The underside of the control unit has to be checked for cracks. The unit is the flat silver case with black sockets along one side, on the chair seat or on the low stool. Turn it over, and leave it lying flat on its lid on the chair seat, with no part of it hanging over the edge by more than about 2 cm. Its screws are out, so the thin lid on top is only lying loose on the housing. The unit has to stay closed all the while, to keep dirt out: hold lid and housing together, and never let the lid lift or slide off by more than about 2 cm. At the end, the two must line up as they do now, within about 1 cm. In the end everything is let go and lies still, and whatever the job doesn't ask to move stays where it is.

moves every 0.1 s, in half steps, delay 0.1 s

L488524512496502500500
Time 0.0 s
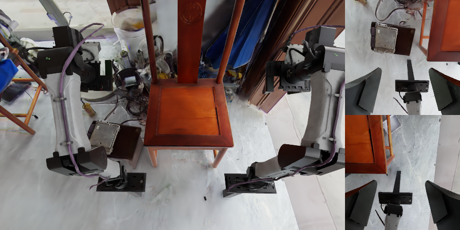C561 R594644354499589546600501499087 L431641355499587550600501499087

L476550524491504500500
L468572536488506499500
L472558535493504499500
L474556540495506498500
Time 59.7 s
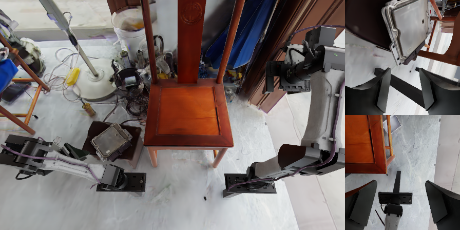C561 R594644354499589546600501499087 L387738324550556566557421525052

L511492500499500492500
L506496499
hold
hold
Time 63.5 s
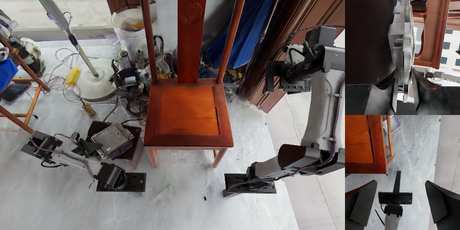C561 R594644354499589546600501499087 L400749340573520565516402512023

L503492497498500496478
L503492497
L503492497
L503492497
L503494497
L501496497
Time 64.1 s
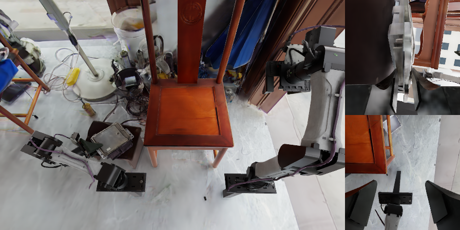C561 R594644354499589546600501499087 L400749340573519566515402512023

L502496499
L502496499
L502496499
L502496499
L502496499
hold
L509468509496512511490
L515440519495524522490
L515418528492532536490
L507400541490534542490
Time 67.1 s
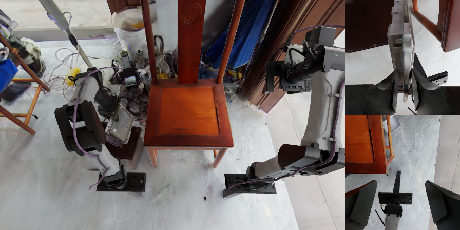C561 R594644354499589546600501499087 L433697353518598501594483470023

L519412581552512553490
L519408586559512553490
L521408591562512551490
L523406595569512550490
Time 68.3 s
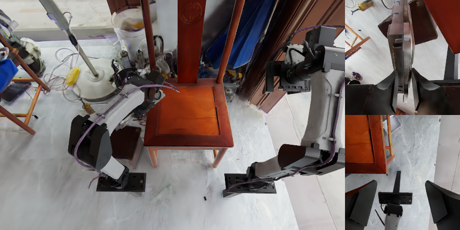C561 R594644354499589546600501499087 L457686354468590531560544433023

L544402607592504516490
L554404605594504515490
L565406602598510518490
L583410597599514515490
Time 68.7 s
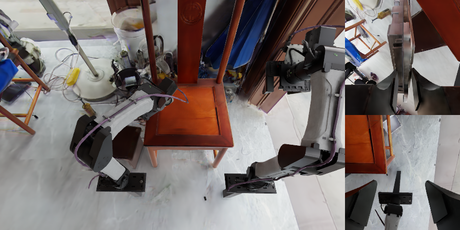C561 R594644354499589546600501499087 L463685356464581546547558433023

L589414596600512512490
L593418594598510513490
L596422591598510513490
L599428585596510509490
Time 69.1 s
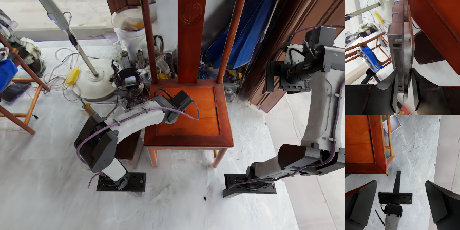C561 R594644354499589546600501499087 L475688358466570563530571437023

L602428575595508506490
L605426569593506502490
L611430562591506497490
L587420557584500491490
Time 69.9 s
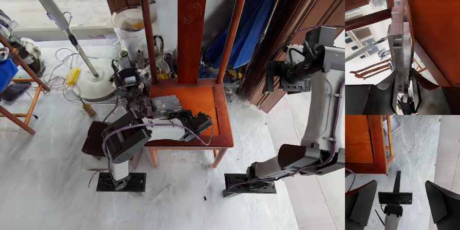C561 R594644354499589546600501499087 L496698361475548584500587451023

L594438524565498479490
L587440522563496478490
L596448518556500477490
L608456515548504474490
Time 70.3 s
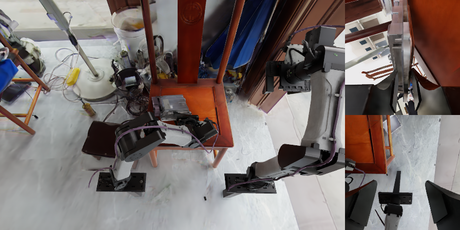C561 R594644354499589546600501499087 L504701361478538590493591460023

L606458512543504474490
L592476514539502469490
L570488515534500467490
L556492517532498468490
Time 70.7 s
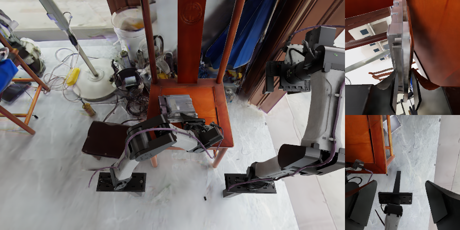C561 R594644354499589546600501499087 L511704360481531593490594467023

L549498515526498471490
L544502515523498472490
L541504512521498473490
L538506511517500475490
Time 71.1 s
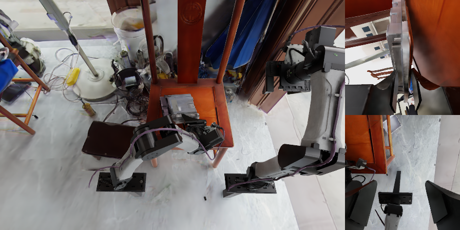C561 R594644354499589546600501499087 L512707361481527594493596472023

L536504512515500476490
L536504512514502476490
L535508510514502478490
L535512510513502479490
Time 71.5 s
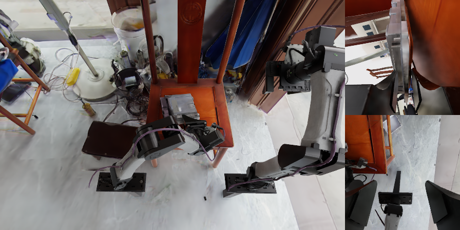C561 R594644354499589546600501499087 L513708361481525595495596474024

L535516510511502480490
L533512509511502480490
L533506509509504481490
L535504509509504481490
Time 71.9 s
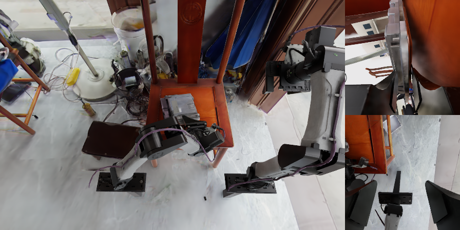C561 R594644354499589546600501499087 L513710361480524595495597475024

L535504509509504481490
L533504509507504481490
L533504509507504481490
L533500509507504481490
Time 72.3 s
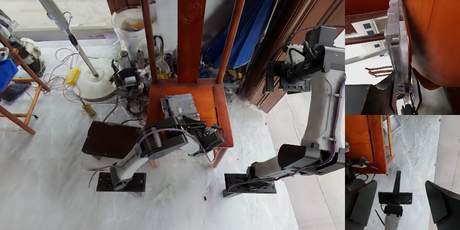C561 R594644354499589546600501499087 L513711361481523595496597475024

L531492510507504481490
L528488509507502481490
L526486510507502481490
L524486509508502479490
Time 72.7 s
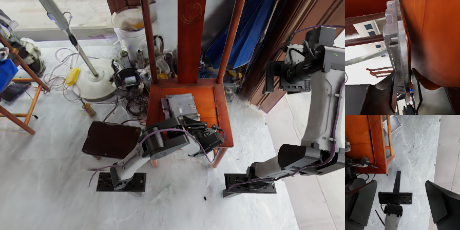C561 R594644354499589546600501499087 L514712361481523595495597476025

L519486507507500481490
L513488505507500481490
L508488503505498487490
L503488503507498490490
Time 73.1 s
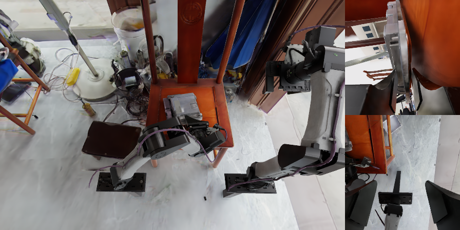C561 R594644354499589546600501499087 L517712362485524596499597476025

L498490501506496493490
L498490501506496493490
L496490500505496496490
L496490500505496496490
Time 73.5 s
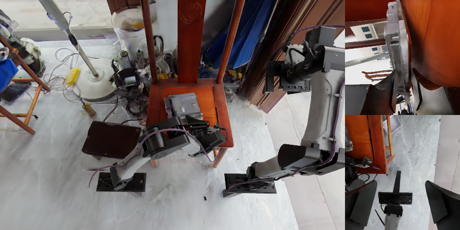C561 R594644354499589546600501499087 L518712362485524596500597476025

L497490499505496496490
L497490499505496496490
L496492500505496496490
L496492500505496496490
L496492500505496496490
L496492500
L495492498
L495494498
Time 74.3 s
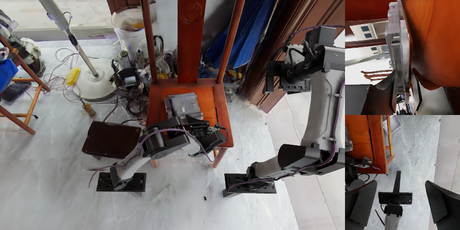C561 R594644354499589546600501499087 L518711362485523596502597477024

L495494498
L494492501498498501514
L495488502496498502510
L495488504489498500517
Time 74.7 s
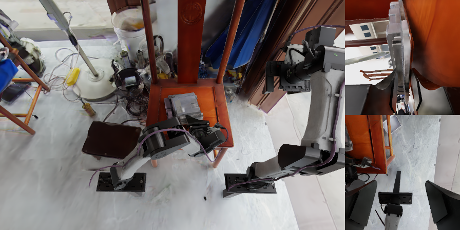C561 R594644354499589546600501499087 L518712362485523596504597477035

L498486505483500501506
L498488505478500501510
L500494504476502500505
L500496504478504501505
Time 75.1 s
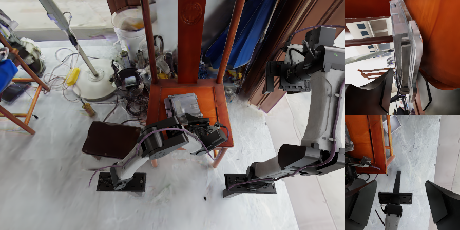C561 R594644354499589546600501499087 L517711363483527595505596473046

L499498503480504500500
L499496503483504501500
L499492503485504500500
L499490503483504501500
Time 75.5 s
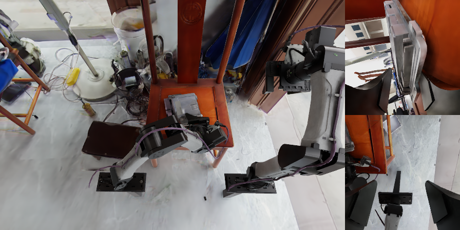C561 R594644354499589546600501499087 L517712362484532593505595468048

L500492504480504500500
L500492504478502499505
L499496503476502500505
L499498503475502498505
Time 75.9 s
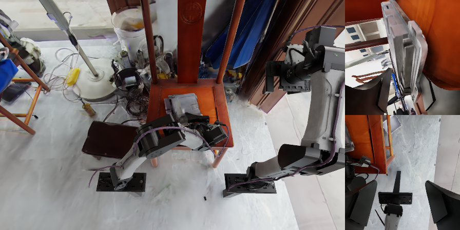C561 R594644354499589546600501499087 L517712363484539591505592462053

L500498500475502498500
L498500496475502498500
L498500495478502499500
L502500484480506500500
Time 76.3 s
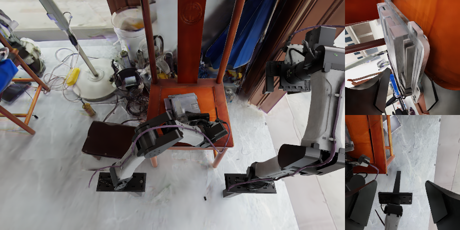C561 R594644354499589546600501499087 L518711363485546588507589455055

L506500473486508502500
L511500462488512503500
L514500454489516505500
L519500443489520505500
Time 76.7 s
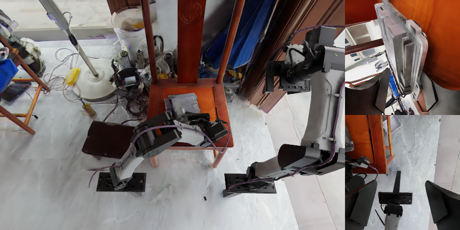C561 R594644354499589546600501499087 L519711361487548587507588452055

L512498440490520507500
L495478441487514506511
L484458444485506505511
L480428454477502504519
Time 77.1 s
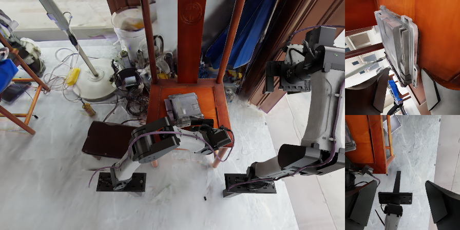C561 R594644354499589546600501499087 L522706353495549587505587451066

L480414461471500504513
L485410467467502508517
L483412468461504511510
L477458469465504516506
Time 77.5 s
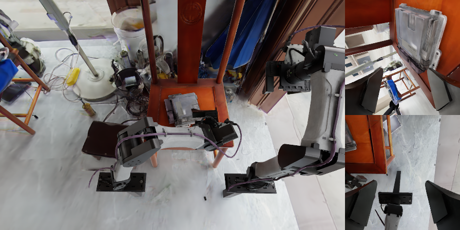C561 R594644354499589546600501499087 L524686351498554584510584447087

L474500470471504518500
L470534472474504520500
L476542476478504519500
L482538480480504513500
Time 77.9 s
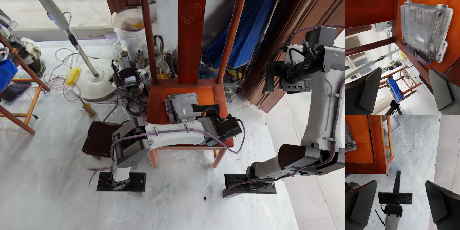C561 R594644354499589546600501499087 L523681350497558582507582443087

L486536482481502511500
L489532485484502509500
L491526489488502508500
L495520494492502506500
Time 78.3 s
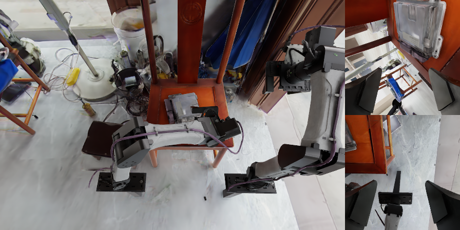C561 R594644354499589546600501499087 L521683348496563578505578438087

L497516497495500504500
L497514499
L496510502
L498510501
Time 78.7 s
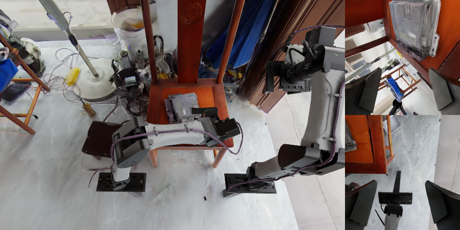C561 R594644354499589546600501499087 L521684347496564576504577436087

L499508503
L501506502
hold
hold
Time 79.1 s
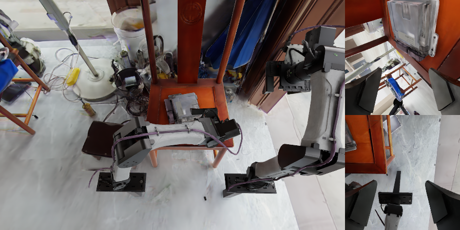C561 R594644354499589546600501499087 L521686347495565576503576436087

hold
hold
hold
hold
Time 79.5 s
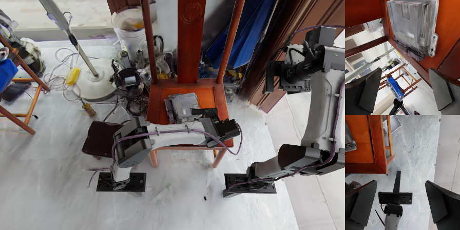C561 R594644354499589546600501499087 L521686347495565576503576436087

hold
hold
hold
hold
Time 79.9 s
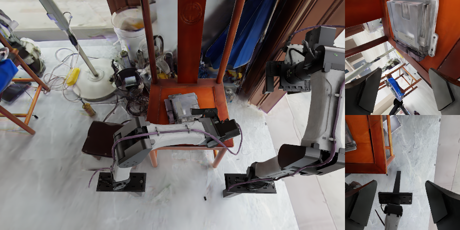C561 R594644354499589546600501499087 L521686347495565576503576436087

hold
hold
hold
hold
